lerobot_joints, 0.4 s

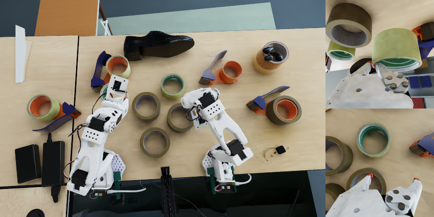R joints -33 -14 -1 82 -99, 196 -93 113, 32 12 -94, 31 -95 -1, 68. L joints 19 -42 30 59 93, 199 125 130, 63 -23 -74, 36 93 1, 3. Camera 6 14 696, 26 -3 -96, -5 -100 2
{"right_j1.pos": -33.1, "right_j2.pos": -13.8, "right_j3.pos": -1.2, "right_j4.pos": 81.9, "right_j5.pos": -98.9, "right_grip.pos": 59, "left_j1.pos": 18.9, "left_j2.pos": -42.4, "left_j3.pos": 29.8, "left_j4.pos": 59.3, "left_j5.pos": 92.9, "left_grip.pos": 3}

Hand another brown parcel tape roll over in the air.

{"right_j1.pos": -44.9, "right_j2.pos": -24.9, "right_j3.pos": 13.8, "right_j4.pos": 78.6, "right_j5.pos": -96.0, "right_grip.pos": 59, "left_j1.pos": 18.9, "left_j2.pos": -42.4, "left_j3.pos": 29.8, "left_j4.pos": 59.3, "left_j5.pos": 92.9, "left_grip.pos": 0}
